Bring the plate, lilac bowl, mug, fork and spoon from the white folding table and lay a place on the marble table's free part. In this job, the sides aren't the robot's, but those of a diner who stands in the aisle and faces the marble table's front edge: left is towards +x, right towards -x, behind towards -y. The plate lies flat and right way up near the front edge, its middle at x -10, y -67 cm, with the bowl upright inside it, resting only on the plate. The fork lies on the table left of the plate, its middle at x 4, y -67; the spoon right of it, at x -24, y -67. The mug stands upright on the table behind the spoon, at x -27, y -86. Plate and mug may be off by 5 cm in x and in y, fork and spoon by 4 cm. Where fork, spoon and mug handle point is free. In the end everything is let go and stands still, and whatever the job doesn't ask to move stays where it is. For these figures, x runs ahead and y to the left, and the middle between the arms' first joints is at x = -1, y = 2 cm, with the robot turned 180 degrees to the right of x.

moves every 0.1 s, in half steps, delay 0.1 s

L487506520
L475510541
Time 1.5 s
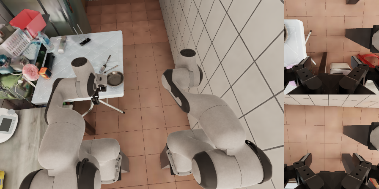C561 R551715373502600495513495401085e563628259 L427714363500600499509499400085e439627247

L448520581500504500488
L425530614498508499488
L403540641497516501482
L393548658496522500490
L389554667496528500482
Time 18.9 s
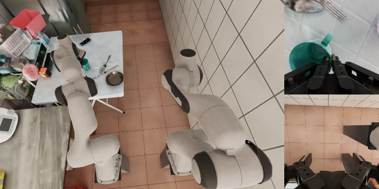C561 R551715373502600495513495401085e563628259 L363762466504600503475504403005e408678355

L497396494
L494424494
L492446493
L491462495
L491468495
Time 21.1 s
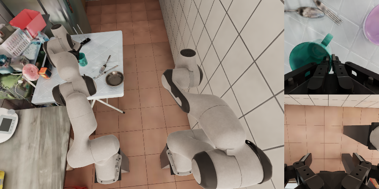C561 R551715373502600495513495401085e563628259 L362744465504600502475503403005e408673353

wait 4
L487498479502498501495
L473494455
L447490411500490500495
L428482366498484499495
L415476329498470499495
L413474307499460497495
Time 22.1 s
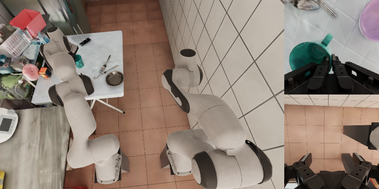C561 R551715373502600495513495401085e563628259 L353745458501600503481503402005e407666349

L420478295500444496495
L431484292502432497496
L439490294503422495496
L443494299506416494496
L443496303507414495496
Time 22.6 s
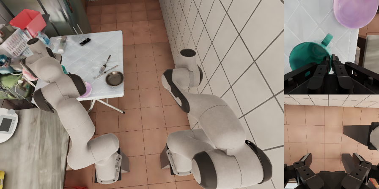C561 R551715373502600495513495401085e563628259 L332742426498600500518501402005e405648335

L440498308507414495496
L440500313507412495496
L438502316509412496496
L437506321509412496496
L436508323511412497496
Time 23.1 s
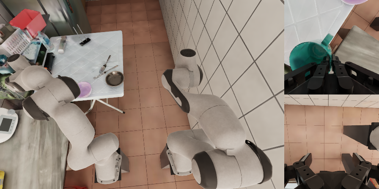C561 R551715373502600495513495401085e563628259 L314743393496600499565501424005e404639324

L434512326511412497496
L434514328510412499496
L433520332508416498496
L431524336508420498496
L428536341510432499496
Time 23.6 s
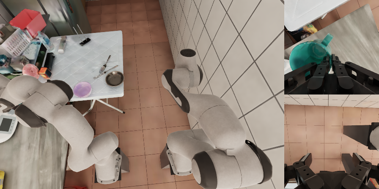C561 R551715373502600495513495401085e563628259 L297745360496600497595502468005e400637318

L423548342509442500496
L430568363507456499496
L439584384504468500496
L459588429504482500496
L474586465504492500496
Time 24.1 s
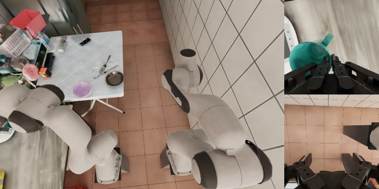C561 R551715373502600495513495401085e563628259 L284754333498600498600502499005e392641315

L488572493506498501496
L494556503506500501496
L494538503508500502496
L494526499508500502496
L492516493508500502496
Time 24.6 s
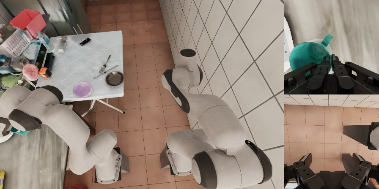C561 R551715373502600495513495401085e563628259 L282766331498600497600502502005e387646318

L493512492508502502496
L496508491506502501496
L496506491507502499496
L497504494507500499496
L497504494507500499496
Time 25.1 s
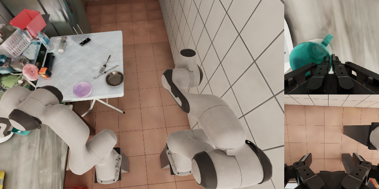C561 R551715373502600495513495401085e563628259 L282768331497600497600503501005e386647318

L498504492507500499496
L499504493507500499496
L499502493506500501496
L501502494
hold
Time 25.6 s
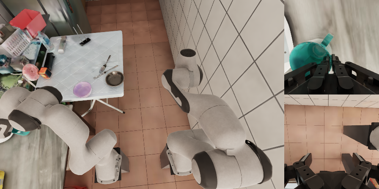C561 R551715373502600495513495401085e563628259 L281768330498600499600502502005e385648318

L504500500
L506500501
L506500501
L504498500
L504496500
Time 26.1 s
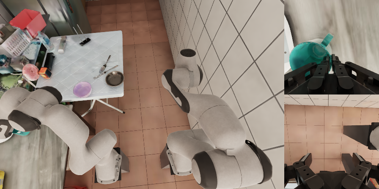C561 R551715373502600495513495401085e563628259 L281769330497600500600503501005e385648318

L504496500
L504494500
L504494500
L503494502
L502494501
L503496499
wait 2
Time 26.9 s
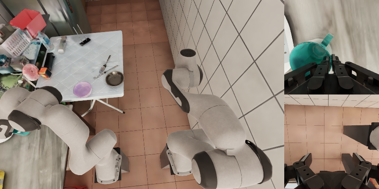C561 R551715373502600495513495401085e563628259 L281768330497600500600503501005e386647317

hold
hold
hold
hold
L498500499500500500526
L498500499500500500526
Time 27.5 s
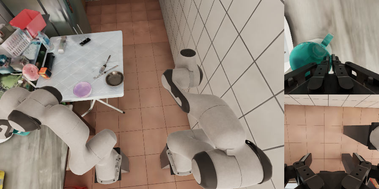C561 R551715373502600495513495401085e563628259 L282768330497600500600503502006e386647317

L498500499500500500523
L499500502500500500514
L499500502500500500506
hold
hold
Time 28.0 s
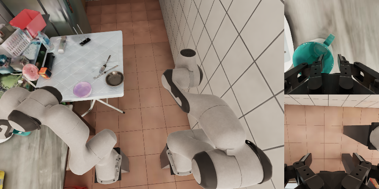C561 R551715373502600495513495401085e563628259 L282768330497600500600503502030e386646317

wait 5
L500478500
L500454500
L509418505
L519390511
L553384536498500492500
L584388558497498489500
L617414586496498486500
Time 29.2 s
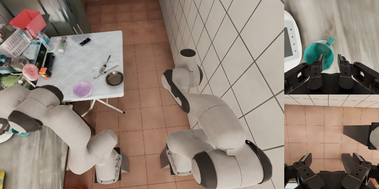C561 R551715373502600495513495401085e563628259 L283753334496600502600504500030e392641315

L639438600495496484500
L652464605495494476500
L655478605494494474500
L649490602495494472500
L645496601493494471500
